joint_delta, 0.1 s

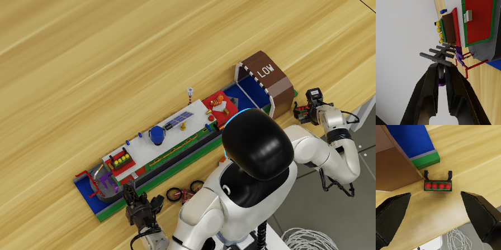R joints 34 -31 -35 -11 36 49 12, 137 -387 55, 56 -23 -79, -38 -92 -1, 73. L joints 35 64 -33 -30 57 34 25, 230 203 154, 98 -15 -15, -11 25 -96, 7. Camera -308 417 1554, 37 -29 -88, -62 -79 0

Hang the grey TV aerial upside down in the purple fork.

R500500500500500500500499 L485476481565632537470493
